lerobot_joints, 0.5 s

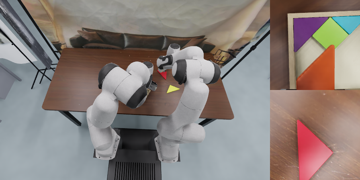R joints -9 29 6 -118 -9 147 14, 598 -243 97, 2 -3 -100, 58 -81 3, 54. L joints -68 18 32 -140 -22 153 -122, 404 -40 101, -1 0 -100, 51 86 -1, 35. Camera -190 37 1125, 48 0 -88, 4 -100 2
{"right_j1.pos": -8.6, "right_j2.pos": 28.9, "right_j3.pos": 6.4, "right_j4.pos": -117.6, "right_j5.pos": -8.6, "right_j6.pos": 147.2, "right_j7.pos": 14.0, "right_grip.pos": 69, "left_j1.pos": -67.8, "left_j2.pos": 17.7, "left_j3.pos": 31.8, "left_j4.pos": -139.7, "left_j5.pos": -22.0, "left_j6.pos": 152.8, "left_j7.pos": -121.7, "left_grip.pos": 44}

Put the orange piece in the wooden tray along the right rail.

{"right_j1.pos": -10.1, "right_j2.pos": 29.3, "right_j3.pos": 7.7, "right_j4.pos": -115.8, "right_j5.pos": -6.5, "right_j6.pos": 144.6, "right_j7.pos": 10.3, "right_grip.pos": 71, "left_j1.pos": -71.7, "left_j2.pos": 16.2, "left_j3.pos": 33.4, "left_j4.pos": -141.1, "left_j5.pos": -19.3, "left_j6.pos": 153.4, "left_j7.pos": -128.7, "left_grip.pos": 41}
